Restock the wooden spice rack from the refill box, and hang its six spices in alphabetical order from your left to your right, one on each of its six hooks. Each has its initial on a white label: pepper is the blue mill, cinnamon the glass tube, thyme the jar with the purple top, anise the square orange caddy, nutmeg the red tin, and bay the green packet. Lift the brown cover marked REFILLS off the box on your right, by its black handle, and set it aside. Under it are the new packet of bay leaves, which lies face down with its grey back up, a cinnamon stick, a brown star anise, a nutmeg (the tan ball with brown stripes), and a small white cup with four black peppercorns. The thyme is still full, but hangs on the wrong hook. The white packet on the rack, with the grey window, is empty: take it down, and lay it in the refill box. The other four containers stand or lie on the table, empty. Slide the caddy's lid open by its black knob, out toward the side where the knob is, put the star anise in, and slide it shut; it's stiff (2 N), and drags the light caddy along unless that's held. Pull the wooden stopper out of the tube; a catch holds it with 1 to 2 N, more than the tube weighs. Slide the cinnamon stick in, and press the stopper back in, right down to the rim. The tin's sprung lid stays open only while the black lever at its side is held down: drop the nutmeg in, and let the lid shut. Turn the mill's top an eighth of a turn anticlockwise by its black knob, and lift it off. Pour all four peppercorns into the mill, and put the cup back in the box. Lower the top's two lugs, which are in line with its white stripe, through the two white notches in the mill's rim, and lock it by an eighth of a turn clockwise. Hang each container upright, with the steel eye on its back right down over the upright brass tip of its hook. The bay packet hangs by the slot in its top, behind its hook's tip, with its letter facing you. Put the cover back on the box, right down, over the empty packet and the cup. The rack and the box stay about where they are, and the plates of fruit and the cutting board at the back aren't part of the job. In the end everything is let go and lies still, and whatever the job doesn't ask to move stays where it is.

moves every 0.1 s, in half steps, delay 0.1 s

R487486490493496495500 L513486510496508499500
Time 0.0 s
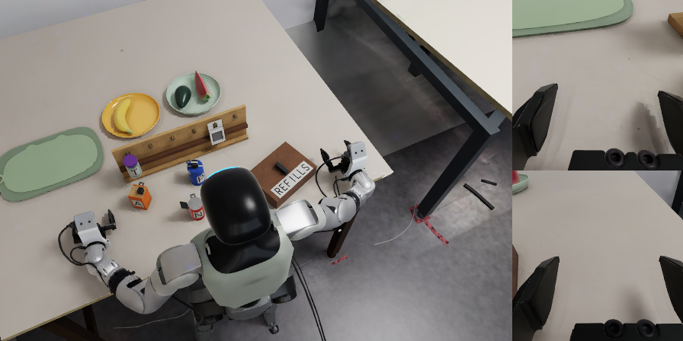C557 R559764441460507591592505540083e550741369 L377772385468526591595513530082e429750317

R475474481489494491500 L527472519491514496500
R437442470478484485500 L554442541484528491500
R415422466471478480500 L573420555479538487500
R398436448463474474500 L587412563474544485489
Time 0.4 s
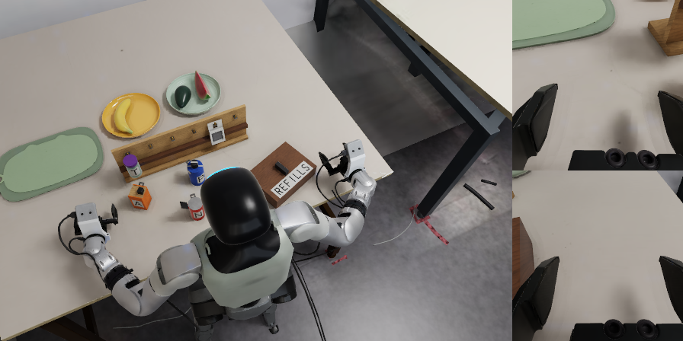C557 R555761436457522588590502543083e555742356 L383765389478533592597513519082e426748317

R393448444461474473500 L592410565473544482489
R400466438457476472460 L593416559471542482479
R406478434456476469460 L589424553471542482484
R413496432456478469470 L567448536474532483489
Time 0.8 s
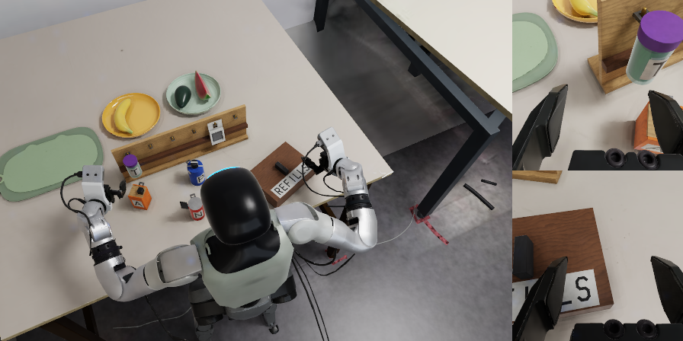C557 R539754427450547573582500557068e562733349 L396749400502545589599508494066e418739322

R418510430456478469489 L547470523479522487500
R441516444466484478500 L520494508487510490500
R460522454473490482500 L506496502493502495500
R484516474484498491500 L496498499
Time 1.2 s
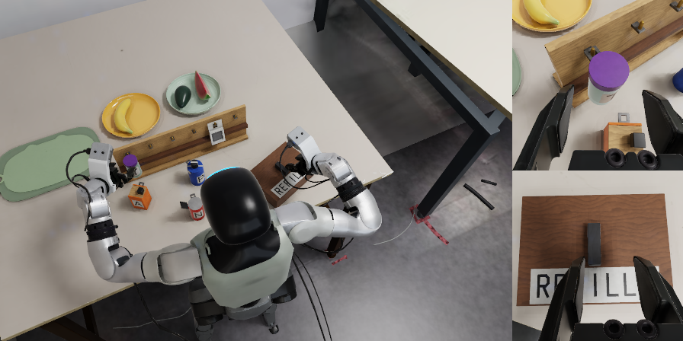C557 R522754416452572549572501569039e564726358 L406741406520555581597499476055e413730331

R496506490493500495500 L496490500
R505502498 L497488503
R506498502 L497488503
R505496504 L497490501
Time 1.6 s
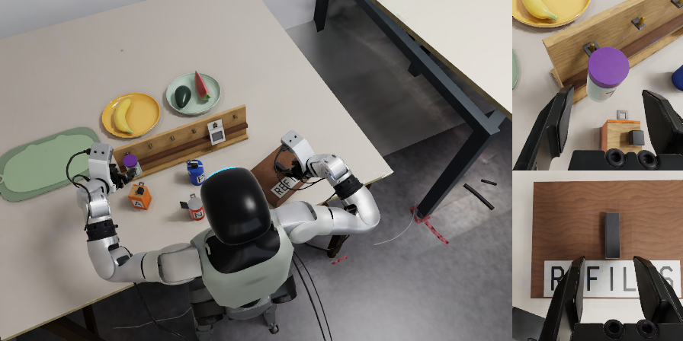C557 R521756413453577544571502570039e563726360 L406742406521556581597498476055e413730331

R507494505 L497494501
R504494506 L497494501
R505496504 L497496501
R503498503
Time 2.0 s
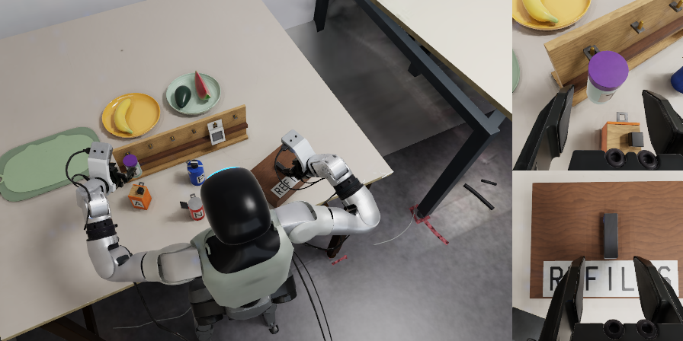C557 R521755413454576545571502570039e563726360 L406741406520555581597498477055e413730332

hold
hold
hold
hold
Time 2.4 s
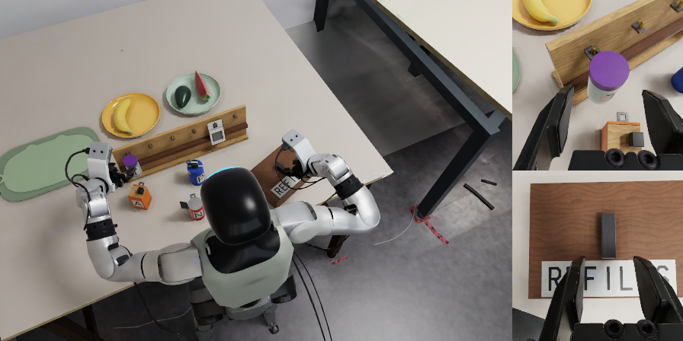C557 R521755413454576545572502570039e563726360 L406741406520555581597498477055e413730332

R493514508 L506514517502504501500
R485528516 L512526535504506501500
R479542524503500499500 L513532542503506503500
R479548526503500497500 L510534539
R481544520 L505524524
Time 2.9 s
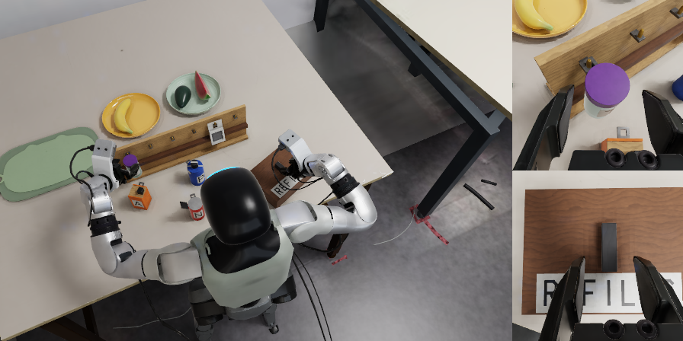C557 R518759416454576546571501570039e562728362 L407744411523553582597498474055e414731335

R482536517 L504516510
R490522509 L506508502499500502460
R497512503 L507506503500502500460
R498506499 L507506503500502500460
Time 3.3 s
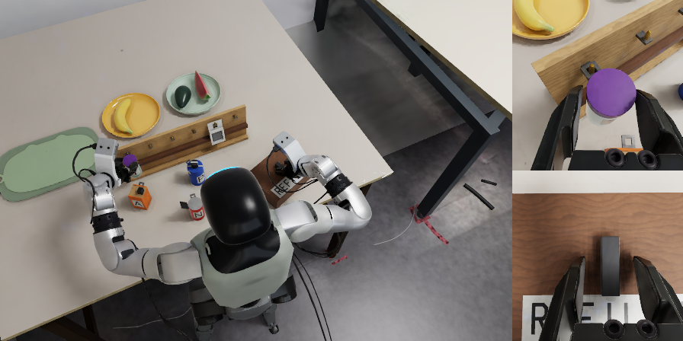C557 R516764419455576546571500570039e560730364 L407745413522553582597499475040e415731337

L506506502498502499462
L506506502498502499462
L504506501498500499462
R497500501500498500461 L504506500
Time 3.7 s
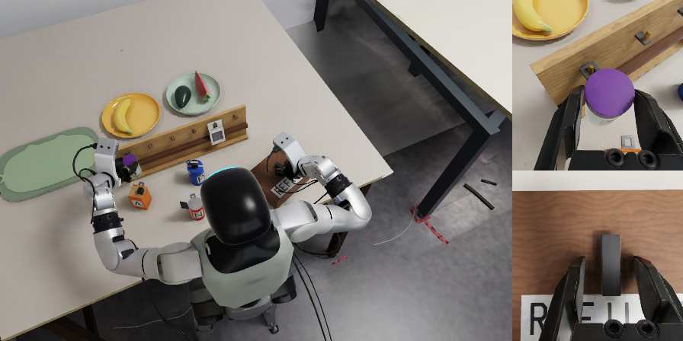C557 R516765419455576546572500570039e560730364 L408745413522553582597499474039e415731337

R497498501500498500461 L504506500
R500500500500500500477 L504504500
R502500501501500498487 L503506499
R500500500500500500487 L503506499
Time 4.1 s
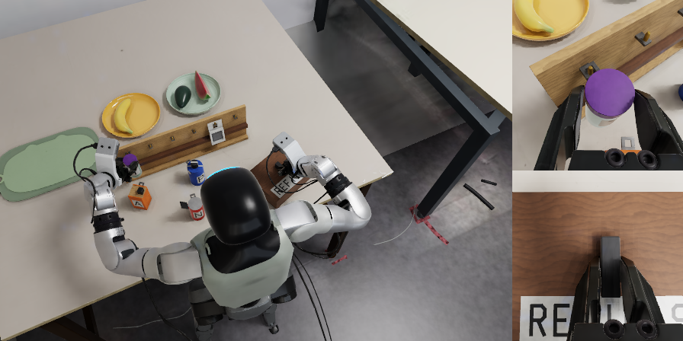C557 R516765419454576546571500570014e560730364 L408745414522553582597500474039e415731337

R501500498500500500487 L503504499
L503486499
L503470499
R496478499 L503472499
R492456499 L498474499
R492422499 L504466484506502502490
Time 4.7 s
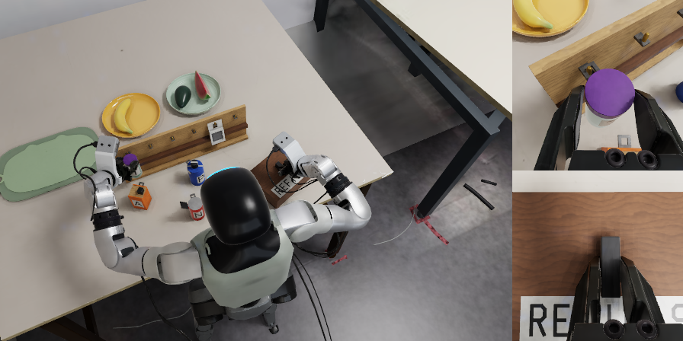C557 R516764419455576546572499570014e560730364 L408745413521555581597498476039e415731338

R494402498 L513456468506502502490
R523414501497504501490e517432511 L543446474506506502490
R549436507495508502490e528422483 L567444488504508500490
R589466525498516506490 L589448519504512500490
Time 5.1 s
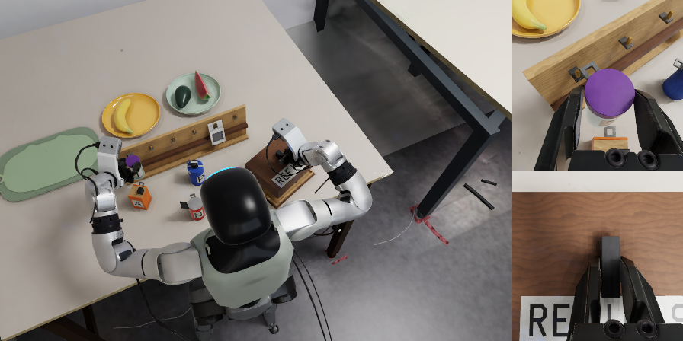C557 R518749419458578547572497570014e560723369 L413740410523555580596498473039e415730337

R604476542504520512490 L605452540504516501490
R635486557509526504490 L606460547501516503490
R639482563510524502490 L600470545497514501490
R640484559508524501490 L573478534497508501490
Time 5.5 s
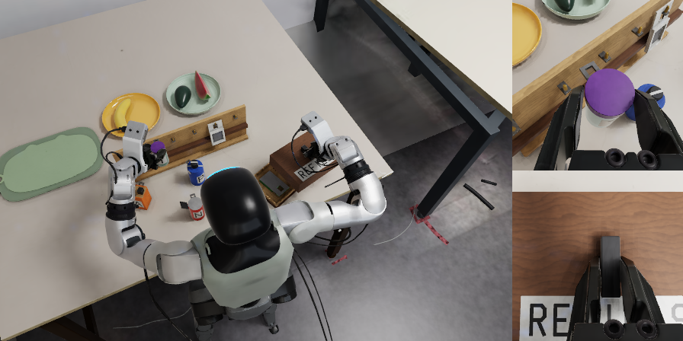C557 R537748424461578549580502560014e565715363 L432732417532554578593498464039e419730347

R644490554506524500490 L550484525499506502490
R639506545502524501490 L519492512
R632516541500524500490 L504490506
R603550522497518497490 L497488503e489486496
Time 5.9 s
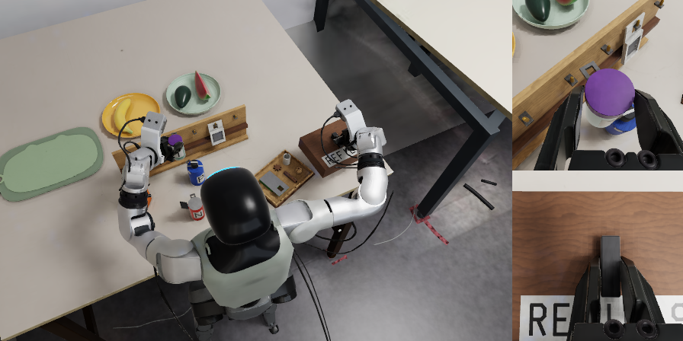C557 R558747433466575556587502550014e564711365 L442731420535555576591497459039e423729354

R578584504493514495490 L497488503e487484495
R543598489491506494490 L501486503
R524580495496502494490 L501484503
R513556494 L497488501
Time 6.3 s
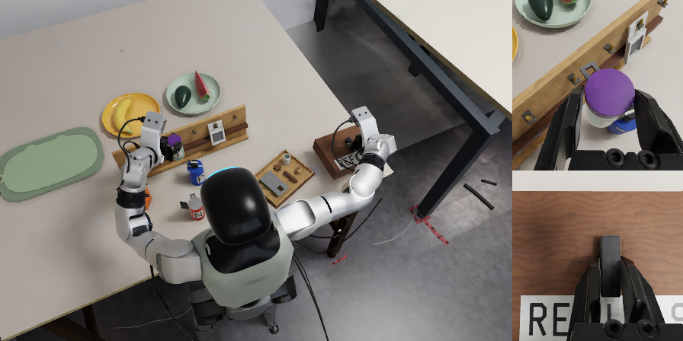C557 R571760437470576558591504542014e560717373 L441731421534555576592498460039e422727353

R509540499 L496492500
R508518501 L497494501
R506506500 L497496501
R505504498
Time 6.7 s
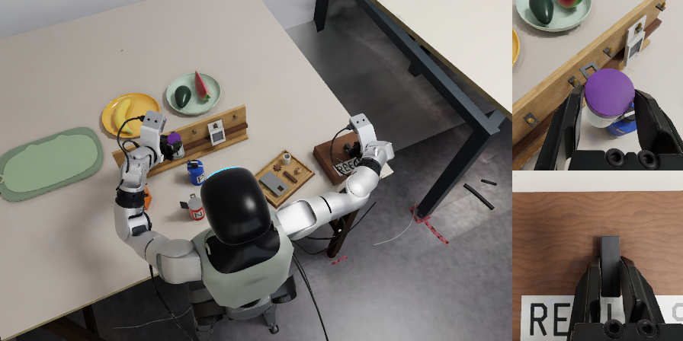C557 R571766437471576558591502542014e558721374 L441730421534554576592499460039e421727353

R503502497
R503502497
R503502497
R503502497
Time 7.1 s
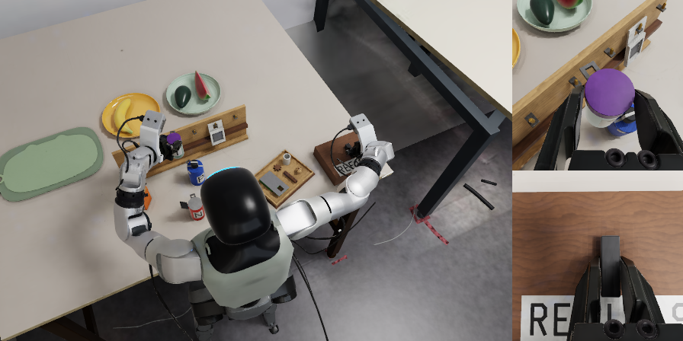C557 R572766437471576558591502542014e558721375 L441730421534554577592498460039e421727353

R503502497
R503502497
hold
R501502498500502500523
R501502498500502500523
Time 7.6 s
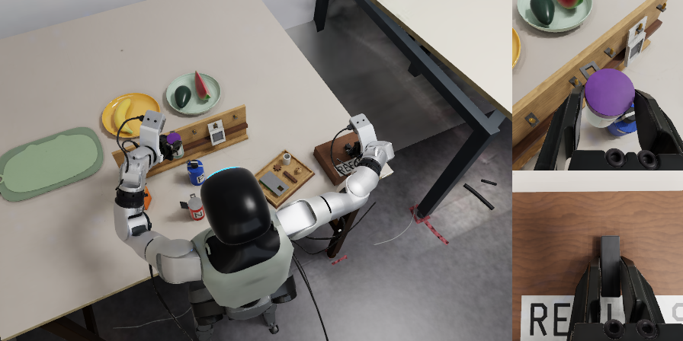C557 R572766437471576558590501543014e558721375 L441730421534554577592498460039e421727353

R499498502502500501517
hold
hold
R497500503
